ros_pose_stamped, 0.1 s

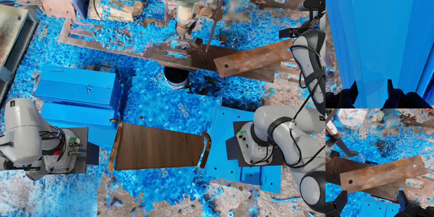R 343 -559 376, 44 0 -90, 0 -100 0, 89. L 61 572 -361, 66 -47 -58, 65 -4 76, 52. Camera -175 -17 1163, 28 -1 -96, -4 -100 0
right_pose: {position: {x: 0.3428, y: -0.5587, z: 0.3759}, orientation: {x: -0.974, y: 0.001, z: -0.227, w: 0.001}}
right_gripper: {position: 0.0891}
left_pose: {position: {x: 0.0611, y: 0.5719, z: -0.3608}, orientation: {x: 0.707, y: 0.540, z: 0.135, w: 0.436}}
left_gripper: {position: 0.0522}

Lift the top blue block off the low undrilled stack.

left_pose: {position: {x: 0.0648, y: 0.5717, z: -0.3570}, orientation: {x: 0.705, y: 0.540, z: 0.138, w: 0.438}}
left_gripper: {position: 0.0483}
